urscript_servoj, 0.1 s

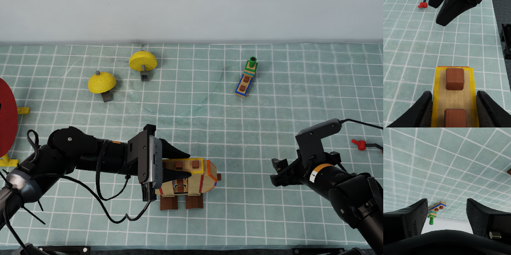R joints 21 54 -31 -2 36 3, 225 -212 152, 54 20 -82, -35 94 0, 54. L joints -27 74 -43 -74 55 103, 187 17 221, 4 -87 -49, -100 -5 0, 31. Camera -7 -3 852, 40 0 -92, 1 -100 0
servoj([0.3639, 0.9399, -0.5375, -0.0332, 0.6252, 0.0488]) # right
rq_move(115) # right
servoj([-0.4654, 1.2911, -0.7537, -1.2881, 0.9538, 1.8020]) # left
rq_move(176) # left

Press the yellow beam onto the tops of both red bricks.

rq_move(112) # right
servoj([-0.4654, 1.2895, -0.7537, -1.2853, 0.9532, 1.7988]) # left
rq_move(255) # left
